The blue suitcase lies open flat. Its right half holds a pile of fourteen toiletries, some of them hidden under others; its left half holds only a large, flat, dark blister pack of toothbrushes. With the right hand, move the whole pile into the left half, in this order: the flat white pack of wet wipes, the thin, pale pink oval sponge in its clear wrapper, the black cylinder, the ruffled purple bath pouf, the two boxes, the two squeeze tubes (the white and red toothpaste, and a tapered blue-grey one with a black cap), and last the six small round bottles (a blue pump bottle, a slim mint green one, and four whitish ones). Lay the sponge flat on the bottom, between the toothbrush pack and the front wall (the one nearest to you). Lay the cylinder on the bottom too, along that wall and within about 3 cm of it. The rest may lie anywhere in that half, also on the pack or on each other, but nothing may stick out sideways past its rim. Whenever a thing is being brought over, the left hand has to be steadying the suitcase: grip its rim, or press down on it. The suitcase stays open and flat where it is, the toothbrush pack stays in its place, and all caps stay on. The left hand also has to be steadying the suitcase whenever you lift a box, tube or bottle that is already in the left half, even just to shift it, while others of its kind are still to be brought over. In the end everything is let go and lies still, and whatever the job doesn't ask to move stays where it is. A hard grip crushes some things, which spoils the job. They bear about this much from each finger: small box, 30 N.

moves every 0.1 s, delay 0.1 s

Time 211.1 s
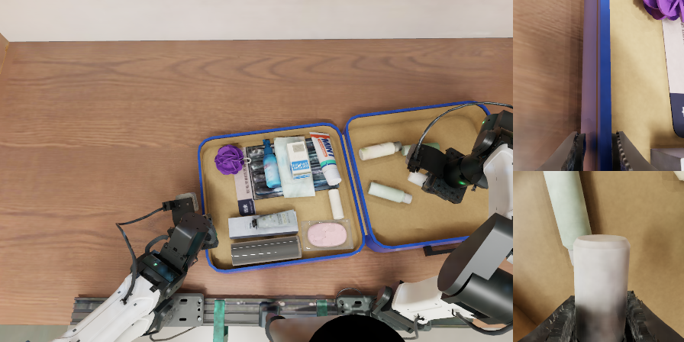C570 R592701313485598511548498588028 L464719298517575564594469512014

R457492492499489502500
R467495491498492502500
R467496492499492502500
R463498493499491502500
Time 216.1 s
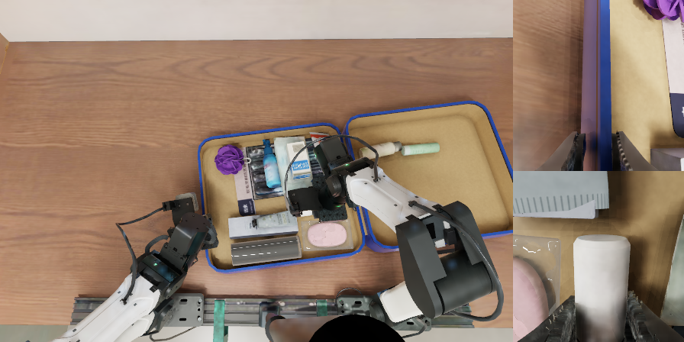C570 R532724303480598497487501599028 L464719298517575564594469512014

hold
R501500500500501500514
R501500500500501500510
R500500500500500500505
hold
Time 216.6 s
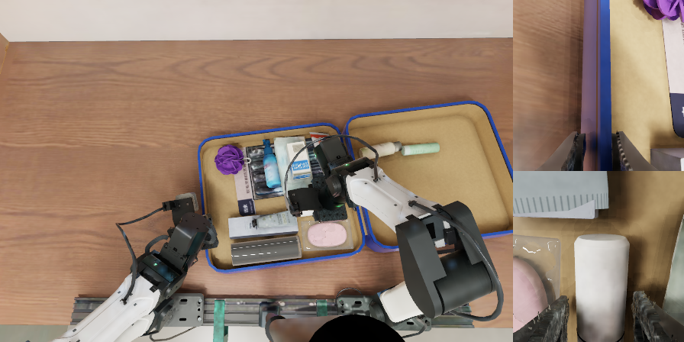C570 R532724303480598497487501599038 L464719298517575564594469512014

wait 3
R499493503502500500500
R497486506503500501500
R496474510505500502500
R495464512507500502500
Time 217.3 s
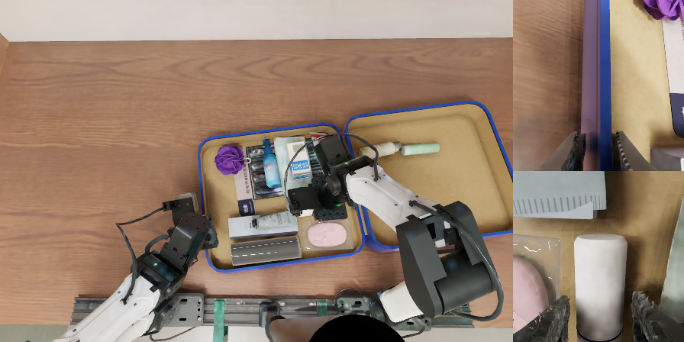C570 R532722304480598496487502599038 L464719298517575564594469512014

R499449518509501503507
R504440522510501503507
R517453522508501502500
R530469521505501501500
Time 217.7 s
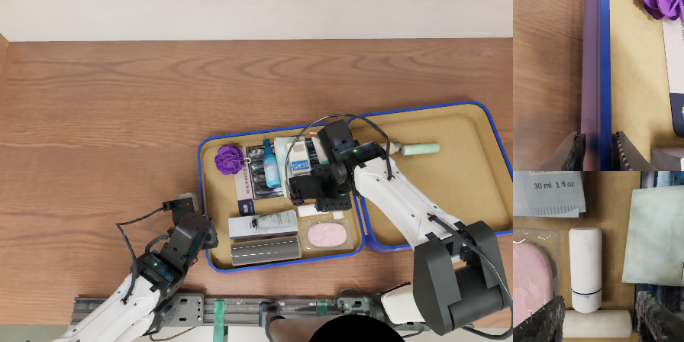C570 R533706309478598502490496599044 L464719298517575564594469512014

R539482515500501499500
R528489510
R527494513501497499500
R531499514499498499500
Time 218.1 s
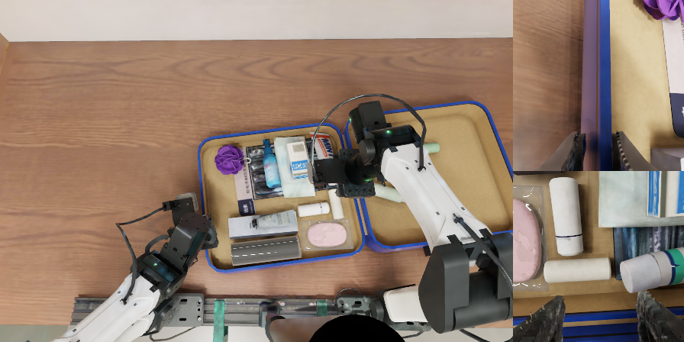C570 R544701313479598502493497600044 L464719298517575564594469512014

R538500517498499499500
R527500512
R526500513501497500500
R530500516501498500500
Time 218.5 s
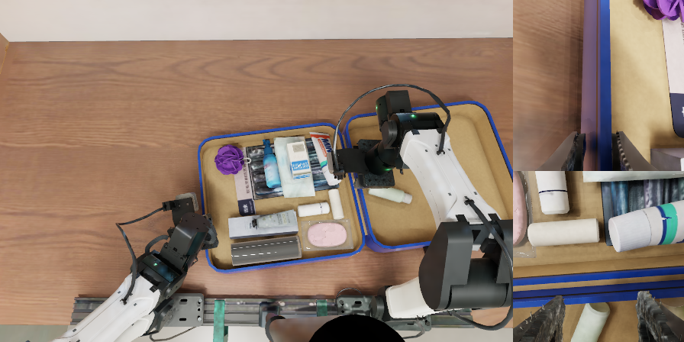C570 R554701317480598500495499600044 L464719298517575564594469512014

R537500520500500500500
R526501514
R526501515
R530500517501498499500
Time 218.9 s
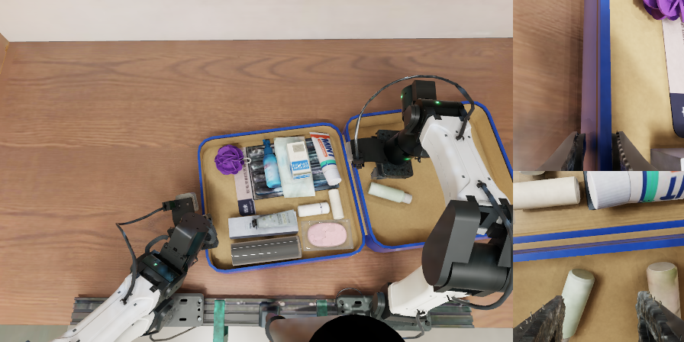C570 R564700323480598499498500600044 L464719298517575564594469512014

R537501521501500499500
R528502514
R528502515
R532502516501499499500
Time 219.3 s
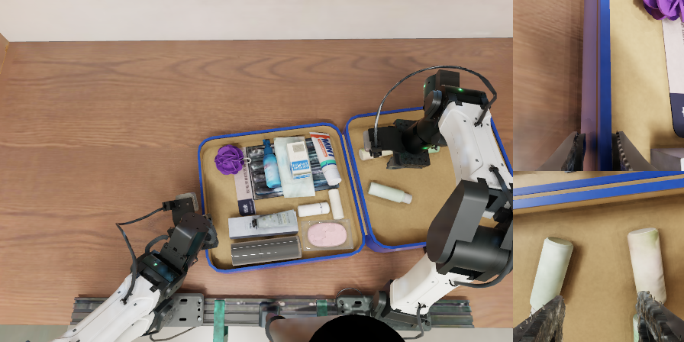C570 R574700329479598500500500600044 L464719298517575564594469512014

R539503521
R530503514
R529504514500499499500
R531505515
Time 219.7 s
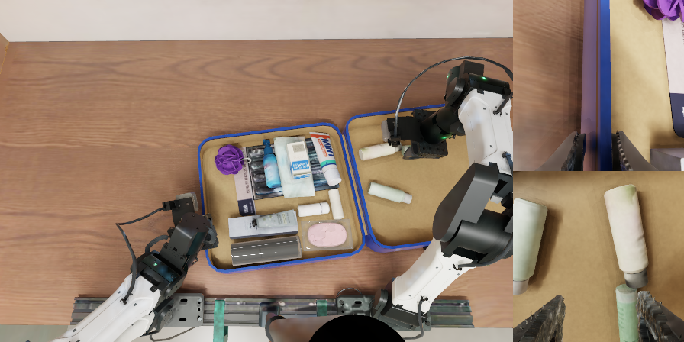C570 R584701335479598502502498600044 L464719298517575564594469512014

R535506517500500499500
R530507513
R524506510499500498500
R520505508
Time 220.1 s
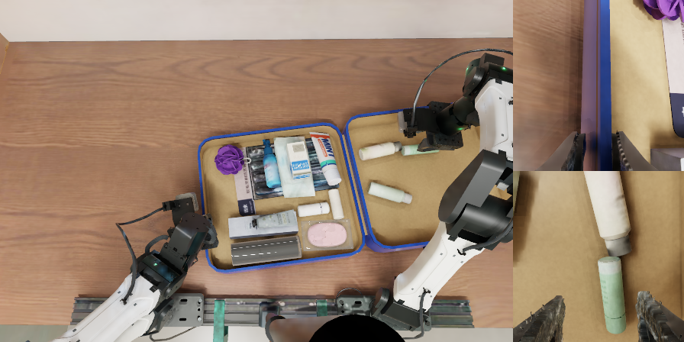C570 R594702341479598503504498600044 L464719298517575564594469512014

R519505507
R518505504
R515506503
R513505501
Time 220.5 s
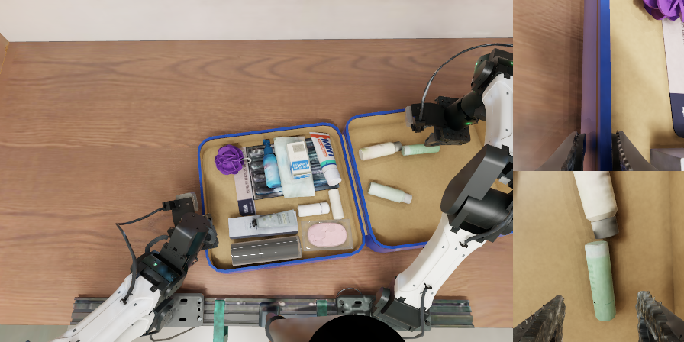C570 R598702344479598503504497600044 L464719298517575564594469512014

R512505500498500499500
R513506500497500499500
R514506500497500499500
R512506499
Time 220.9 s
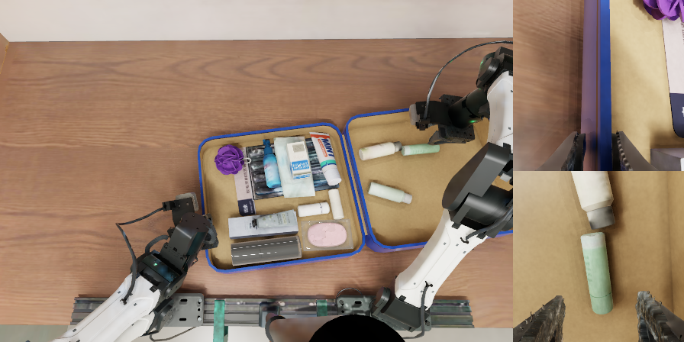C570 R601702345479598502505499600044 L464719298517575564594469512014

R509506498
R507504498
R506504498
R506505497
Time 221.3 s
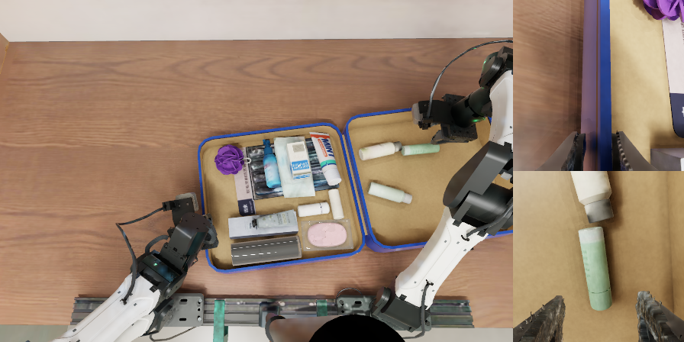C570 R602702345479598502505499600044 L464719298517575564594469512014

R505505497
R504505497
R503503498
R502501499
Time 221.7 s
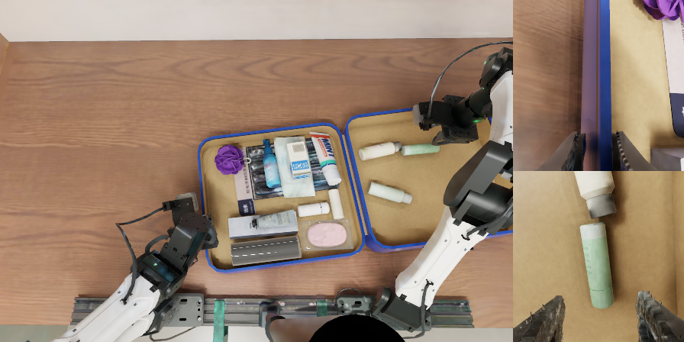C570 R603704344480598501504500600044 L464719298517575564594469512014

hold
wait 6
R498512496498500501500
R497523493497500502500
R496535491496500502500
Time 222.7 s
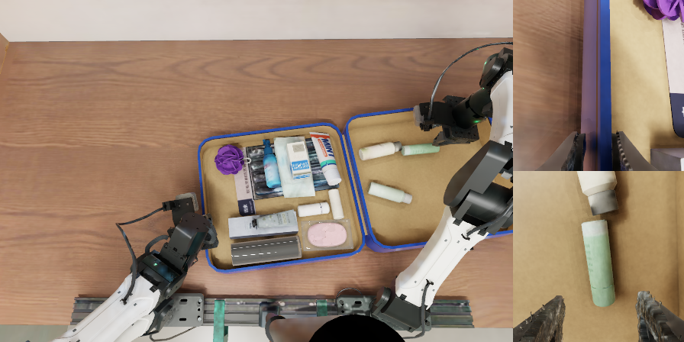C570 R603705344480598501504500600044 L464719298517575564594469512014

R495539490495500503500
R495534491496500503500
R496529493497500502500
R497524495
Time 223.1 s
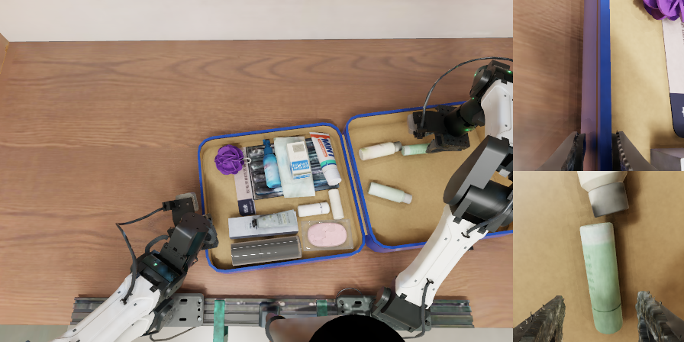C570 R603715344479598499504502600044 L464719298517575564594469512014

R497522495499500501500
R496518494
R496516493
R496514495
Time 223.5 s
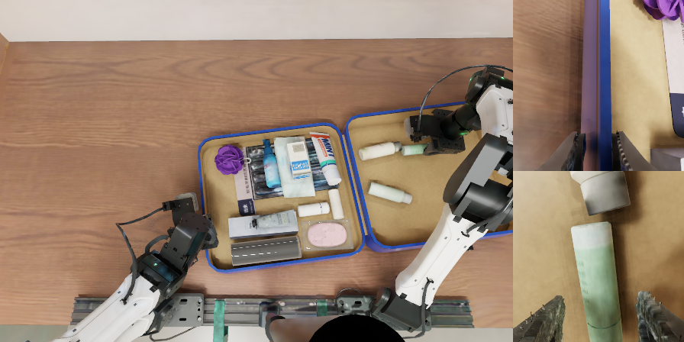C570 R603719344480598500504501600044 L464719298517575564594469512014

R497516495
R496515494
R496515494498500501500
R497515495
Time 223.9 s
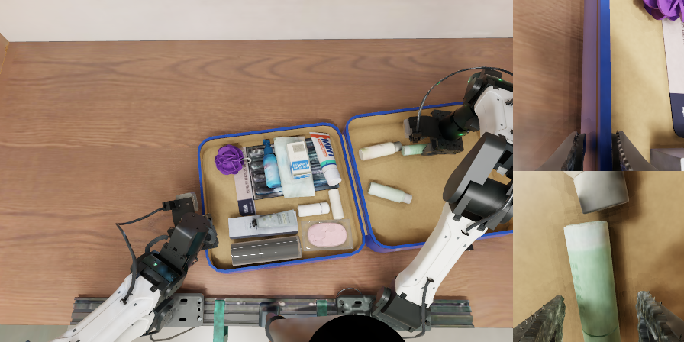C570 R604721345480598501504500600044 L464719298517575564594469512014

R496514494499500501500
R496512493
R496509492
R496507494
